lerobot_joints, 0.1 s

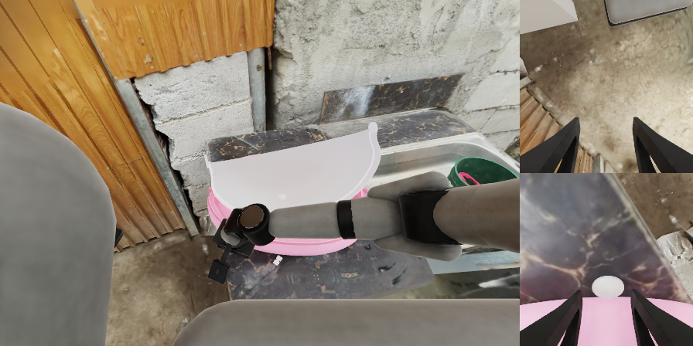R joints -38 2 -86 -78 -59 16 -72, 401 113 21, 18 -9 -98, 39 92 -1, 40. L joints -54 96 -79 -105 -7 -17 -48, 300 392 174, -4 -17 -99, -97 22 0, 44. Torso joints 706. Base. Camera 65 60 663, 69 0 -72, 0 -100 -1
{"right_j1.pos": -37.5, "right_j2.pos": 2.1, "right_j3.pos": -86.2, "right_j4.pos": -77.6, "right_j5.pos": -58.6, "right_j6.pos": 15.7, "right_j7.pos": -71.5, "right_grip.pos": 45, "left_j1.pos": -53.8, "left_j2.pos": 96.0, "left_j3.pos": -79.4, "left_j4.pos": -105.3, "left_j5.pos": -7.0, "left_j6.pos": -16.7, "left_j7.pos": -47.8, "left_grip.pos": 49, "t1.pos": 705.9, "forward.pos": 0.0, "left.pos": 0.0, "turn_left.pos": 0.0}

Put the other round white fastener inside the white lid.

{"right_j1.pos": -36.8, "right_j2.pos": 1.5, "right_j3.pos": -86.2, "right_j4.pos": -76.4, "right_j5.pos": -58.8, "right_j6.pos": 15.5, "right_j7.pos": -71.4, "right_grip.pos": 46, "left_j1.pos": -53.8, "left_j2.pos": 96.0, "left_j3.pos": -79.4, "left_j4.pos": -105.3, "left_j5.pos": -7.0, "left_j6.pos": -16.7, "left_j7.pos": -47.8, "left_grip.pos": 50, "t1.pos": 705.9, "forward.pos": 0.0, "left.pos": 0.0, "turn_left.pos": 0.0}
